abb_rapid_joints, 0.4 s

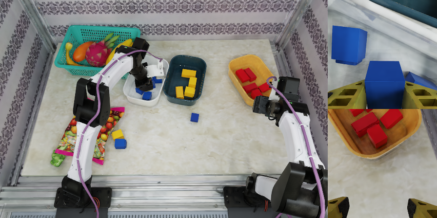R joints -13 69 49 -37 0 0, 299 -377 141, 53 -13 -83, -24 -97 0, 59. L joints -22 137 120 -59 14 57, 471 77 55, 14 -30 -94, -98 -17 -9, 31. Camera -167 2 953, 49 1 -87, 0 -100 -1
T_ROB_R: MoveAbsJ [-12.9,68.5,49.3,-37.3,-0.1,0.2], vmax, fine, tool0;
T_ROB_R: g_MoveTo 58.9;
T_ROB_L: MoveAbsJ [-22.2,137.0,120.0,-58.6,13.5,57.4], vmax, fine, tool0;
T_ROB_L: g_MoveTo 31.1;

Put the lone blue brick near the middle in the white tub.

T_ROB_R: g_MoveTo 60.1;
T_ROB_L: MoveAbsJ [-22.5,137.7,120.4,-57.1,14.7,57.2], vmax, fine, tool0;
T_ROB_L: g_MoveTo 45.7;
